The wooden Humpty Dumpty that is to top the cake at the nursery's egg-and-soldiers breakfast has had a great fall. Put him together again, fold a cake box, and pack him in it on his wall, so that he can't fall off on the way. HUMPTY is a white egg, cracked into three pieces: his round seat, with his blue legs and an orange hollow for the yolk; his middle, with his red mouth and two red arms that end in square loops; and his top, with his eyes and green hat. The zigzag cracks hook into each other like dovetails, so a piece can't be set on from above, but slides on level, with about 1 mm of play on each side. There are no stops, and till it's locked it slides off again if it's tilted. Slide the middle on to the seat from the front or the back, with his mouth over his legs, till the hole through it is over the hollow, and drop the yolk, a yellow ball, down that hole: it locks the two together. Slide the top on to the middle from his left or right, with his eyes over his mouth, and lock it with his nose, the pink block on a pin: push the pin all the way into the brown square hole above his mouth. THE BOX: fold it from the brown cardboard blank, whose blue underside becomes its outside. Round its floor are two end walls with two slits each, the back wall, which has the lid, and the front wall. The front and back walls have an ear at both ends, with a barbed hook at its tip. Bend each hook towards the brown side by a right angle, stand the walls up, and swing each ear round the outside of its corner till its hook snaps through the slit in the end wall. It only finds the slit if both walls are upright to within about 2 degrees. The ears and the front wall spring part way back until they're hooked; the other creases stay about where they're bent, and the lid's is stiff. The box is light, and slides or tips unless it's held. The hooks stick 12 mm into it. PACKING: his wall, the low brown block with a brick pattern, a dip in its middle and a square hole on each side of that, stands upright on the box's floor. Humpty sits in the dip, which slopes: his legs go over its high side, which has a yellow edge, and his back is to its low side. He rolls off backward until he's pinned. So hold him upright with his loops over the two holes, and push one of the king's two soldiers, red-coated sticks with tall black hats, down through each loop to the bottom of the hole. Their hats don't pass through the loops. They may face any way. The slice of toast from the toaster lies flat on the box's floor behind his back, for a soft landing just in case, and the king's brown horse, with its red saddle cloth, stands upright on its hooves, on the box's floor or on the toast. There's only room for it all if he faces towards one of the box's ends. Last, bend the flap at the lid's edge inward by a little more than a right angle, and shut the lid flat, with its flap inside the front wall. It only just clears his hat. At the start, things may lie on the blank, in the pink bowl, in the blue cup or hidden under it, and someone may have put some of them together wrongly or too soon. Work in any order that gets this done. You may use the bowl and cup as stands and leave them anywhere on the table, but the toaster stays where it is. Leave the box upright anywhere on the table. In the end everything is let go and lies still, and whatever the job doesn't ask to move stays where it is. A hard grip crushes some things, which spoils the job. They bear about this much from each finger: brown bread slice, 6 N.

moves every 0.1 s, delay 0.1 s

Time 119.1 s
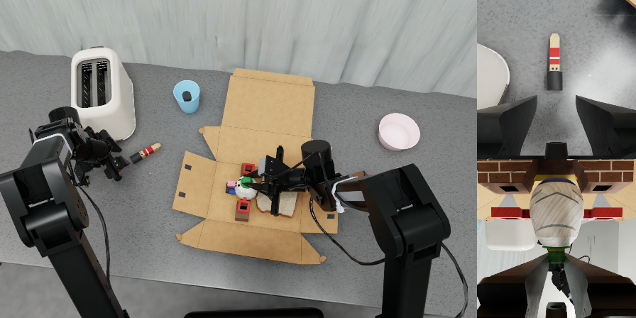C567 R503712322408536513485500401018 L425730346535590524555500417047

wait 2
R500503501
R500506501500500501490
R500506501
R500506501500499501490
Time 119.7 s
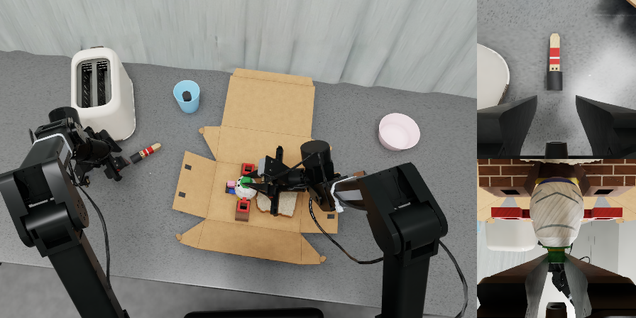C567 R503714322407535514485500401018 L425730346535590524555500417047

R500506501
R500505500500499502490
R500502499
hold
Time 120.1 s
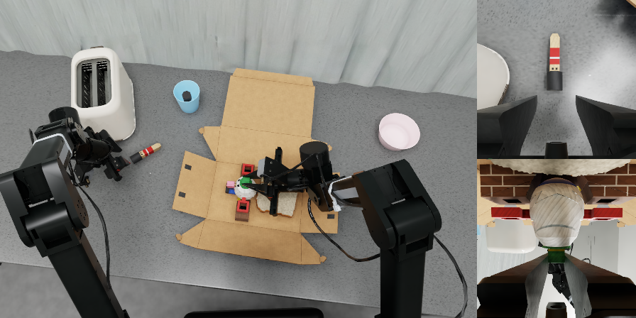C567 R503716323407534514486500401018 L425730346535590524555500417047

hold
R501500498
R501500498
hold
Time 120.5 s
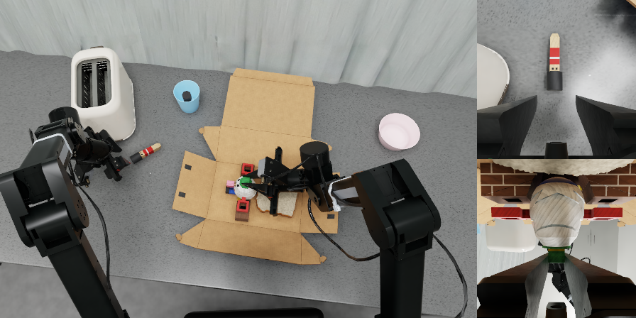C567 R503716323407534514486501401018 L425730346535590524555500417047

hold
hold
hold
L503509503
L506516505
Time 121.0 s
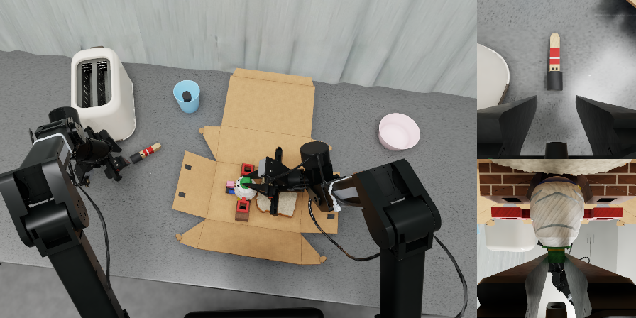C567 R503716323407533513486500401018 L425731346535590524556500417047

L509518505
L508514505
L505511504
L503507502
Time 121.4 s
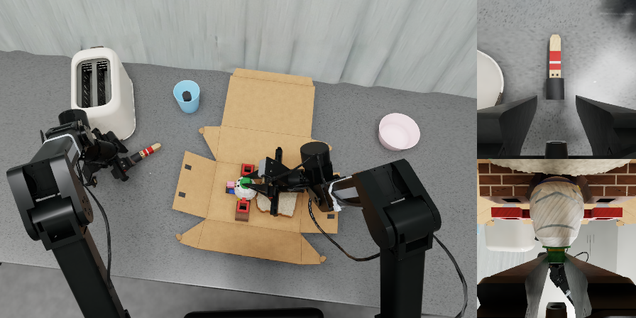C567 R503716322407533513486500401018 L428737348536590524555500417047

L503505502
L503506502
L503508502
L503508502
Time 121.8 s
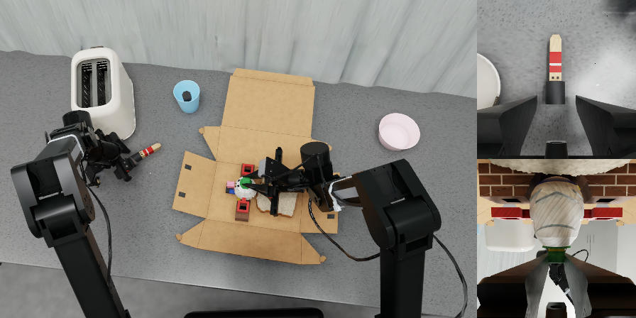C567 R503716322407533513486500401018 L428739348536590524556500417047

L503507502
L503505502
L502503501501501500460
L501501500501501500460
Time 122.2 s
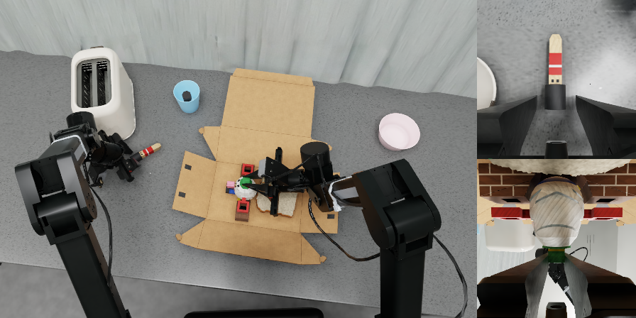C567 R503716322407533513486500401018 L429741349536590524556500417039

L501501499500500500469
L500501499499500500477
L501501499499500500477
L501501499500500500477
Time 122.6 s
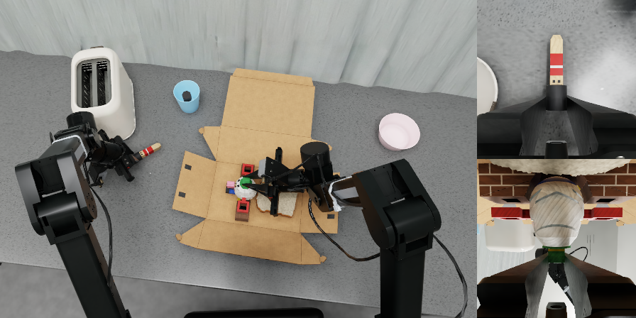C567 R503716322407533513486500401018 L429741350536590525556501417024

hold
hold
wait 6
L500477499
L500454499
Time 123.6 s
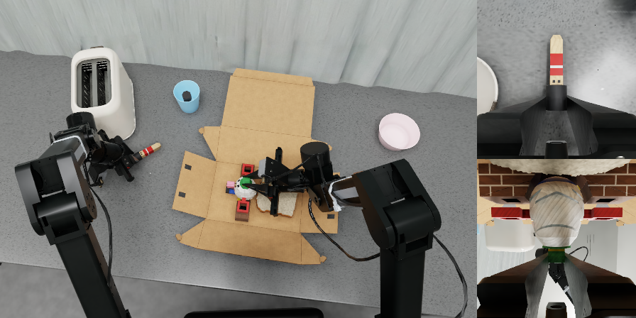C567 R503716322407533513486500401018 L430740349536590524555500417024

L505438500503507500490
L508435502507513501490
L516443499509523501490
L522448499511529500490
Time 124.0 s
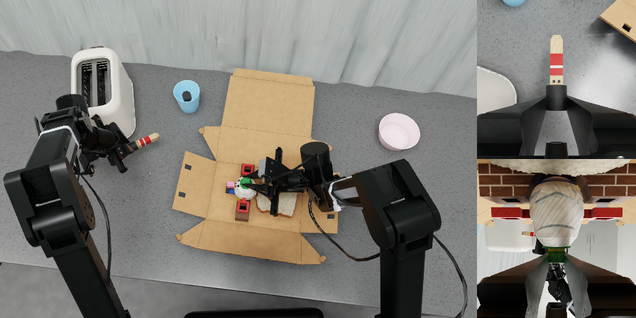C567 R503716322407533513486500401018 L433718349537590524543506410024

L524452499513533500490
L524454498514533500490
L523457498516533500490
L523460498516533500490
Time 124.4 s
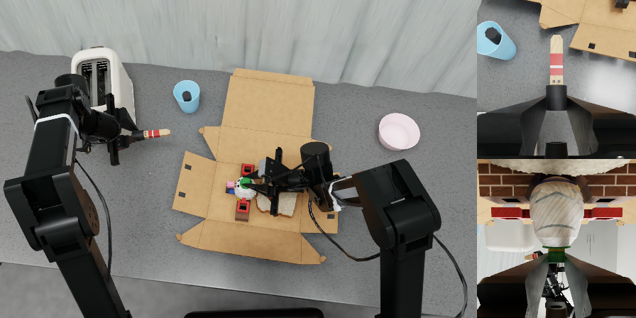C567 R503716322407533513486500401018 L443702349545587520504521402024

L523464498517533500490
L523467498518533500490
L523471497519532499490
L523473498519532498490
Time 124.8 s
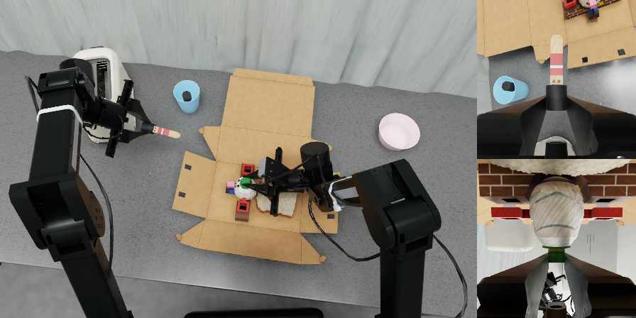C567 R503716322407533513486500401018 L452692348552584517465539415024

L522476498520531498490
L522479498520531497490
L522483497521531497490
L522483498522531497490
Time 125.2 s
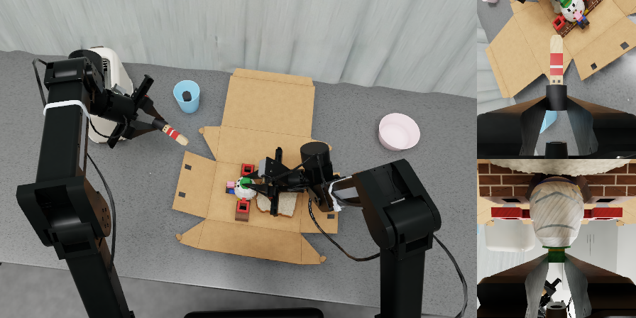C567 R503716322407533513486500401018 L461685346559580513438555445024

L522485498522530496490
L522486498523530495490
L522489497523530495490
L522490498524529495490
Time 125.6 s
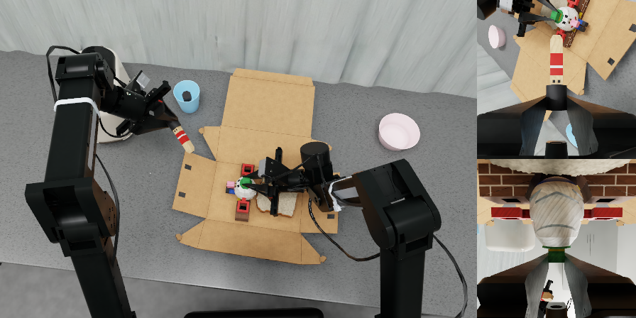C567 R503716322407533513486500401018 L469682344564576510426565480024

L523491498524529494490
L522492498525528493490
L522495497525528492490
L522496497526528492490
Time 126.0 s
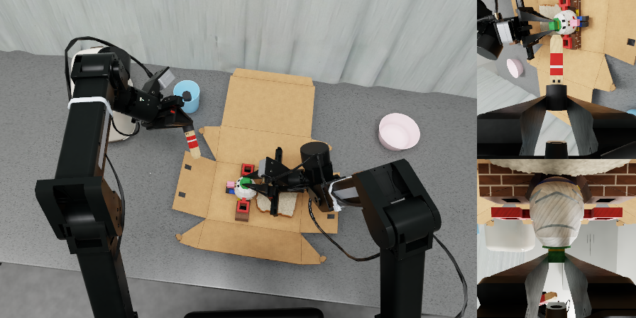C567 R503716322407533513486500401018 L478681341571571504432567529024

L522498497527527491490
L522502497527526491490
L521505498527526490490
L522506498528526489490
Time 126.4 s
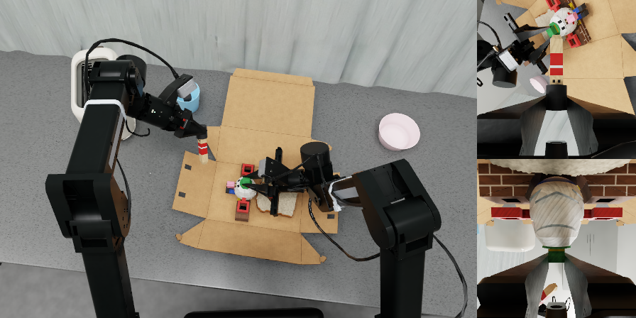C567 R503716322407533513486500401018 L486685338576565499453556568024

L522511497528525488490
L521516497529524488490
L521520498529524488490
L521524498529523487490
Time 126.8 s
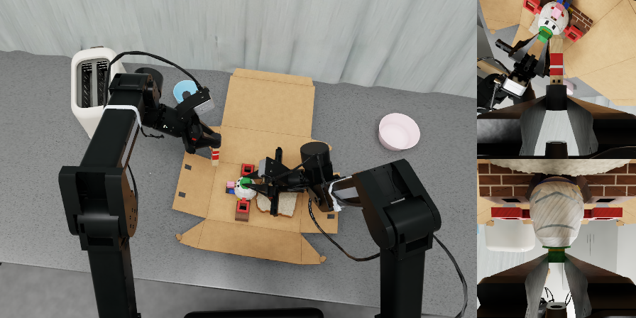C567 R503716322407533513486500401018 L493693335581559494483533593024

L519523498526520488490
L516520500524517489490
L512512502518512490490
L509507502514509491490
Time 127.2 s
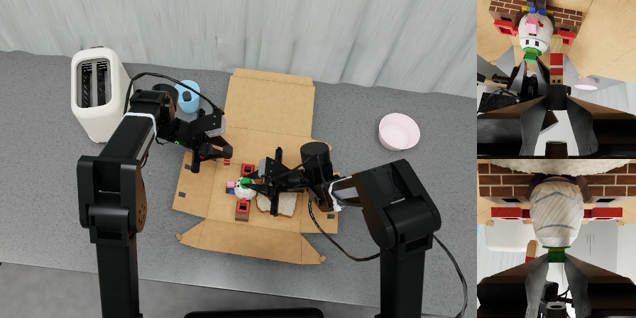C567 R503716322407533513486500401018 L498704333583555490505511599024

L505499502508505493490
L503495502504502495490
L502493503502500495490
L502493503501500496490
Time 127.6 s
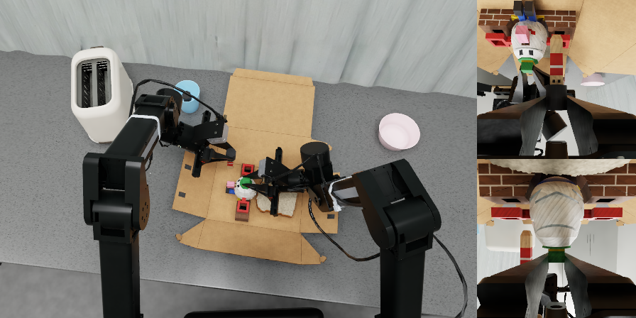C567 R503716322407533513486500401018 L499707333584553489512502599024

L502492503501500496490
L501493502501499496490
L501494501500499497490
L500496502
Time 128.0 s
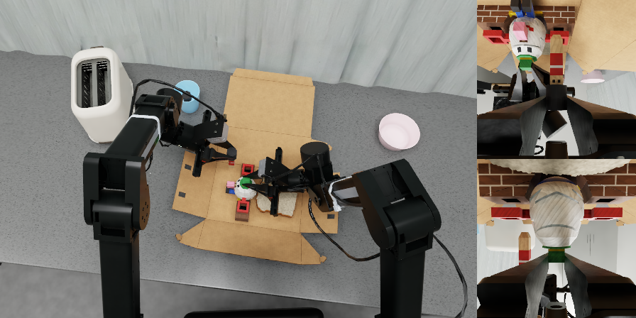C567 R503716322407533513486500401018 L500706333585551489512501599024

L500496502
L500497501
hold
hold
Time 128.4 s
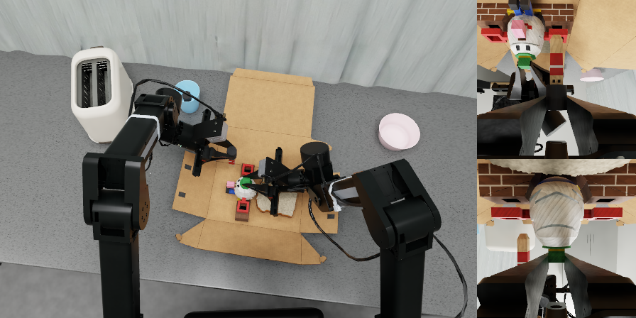C567 R503716322407533513486500401018 L500705334586550489512501599024

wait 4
L510501498501501500490
L519502497
L519503497
L516503498501501500490
L512503499
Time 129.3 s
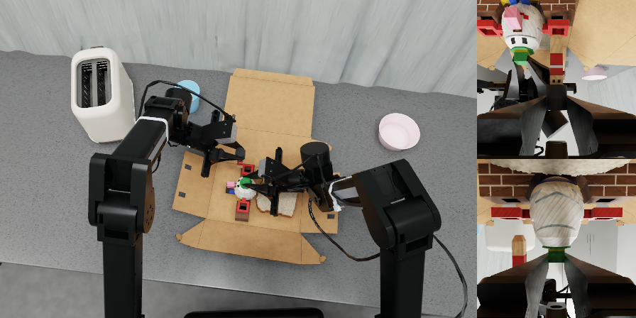C567 R503716322407533513486500401018 L506705333586550489513500599024

L513503499501501501490
L512503498
L509503499
L505503500502500501490
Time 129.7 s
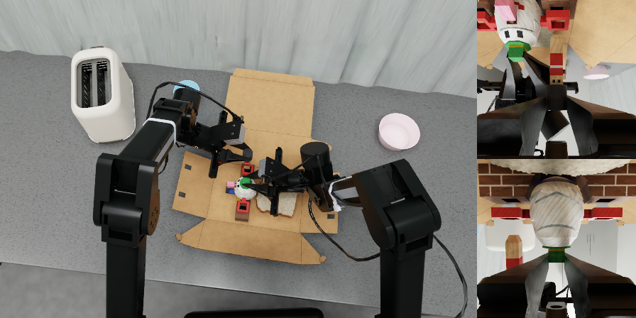C567 R503716322407533513486500401018 L510705332586550488514500599024

L503506501
L502509501
L502511500
L501510500
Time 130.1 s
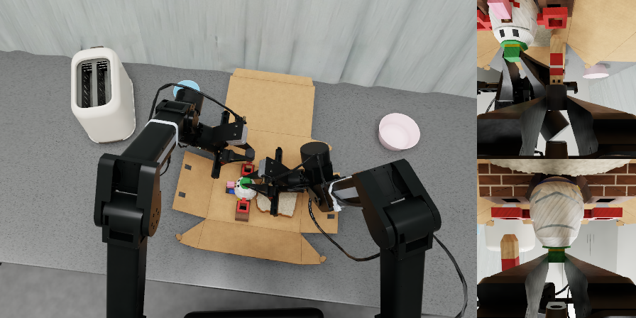C567 R503716322407533513486500401018 L511706332586550489514498599024

L501509500
L500508500
L500507499
L500507499
L500507500
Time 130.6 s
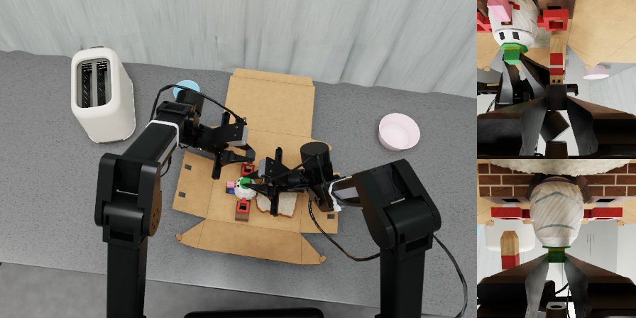C567 R503716322407533513486500401018 L511707332586550489514498599024

L500505500
L500503500
hold
L500504500
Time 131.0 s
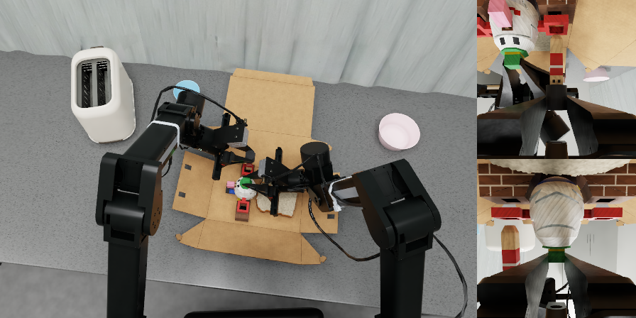C567 R503716322407533513486500401018 L511708332585551489514498599024

L500507500
L500506499
L500506500
L500507500
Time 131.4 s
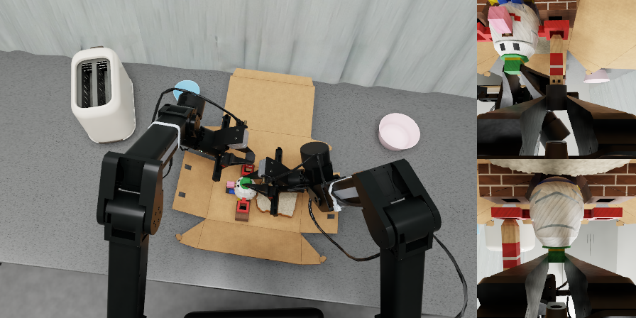C567 R503716322407533513486500401018 L511710332585551489514498599024

L499506500
L499506500
L499507500
L499507500
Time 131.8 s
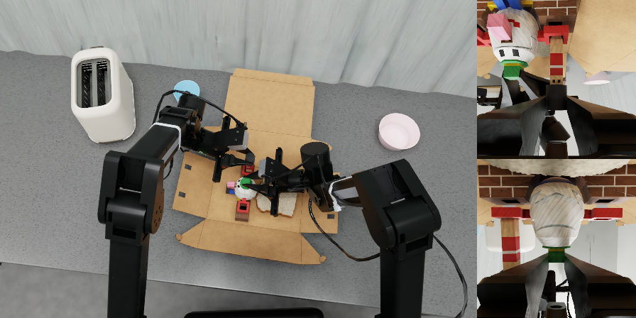C567 R503716322407534513486500401018 L511712332585551489514498599024

L499508500
L499507500
L499506500
L499506500
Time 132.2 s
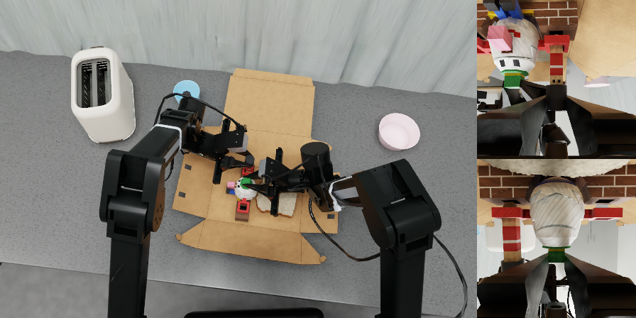C567 R503716322407534513486500401018 L511715332585551489514499599024

L499507500
L499506500
L499506501
L499507500
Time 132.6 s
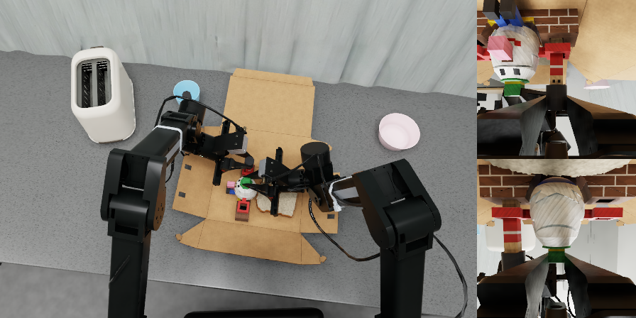C567 R503716323407534513486500401018 L511717332585551489514499599024

L499507500
L499506501
L499507501
L499505500
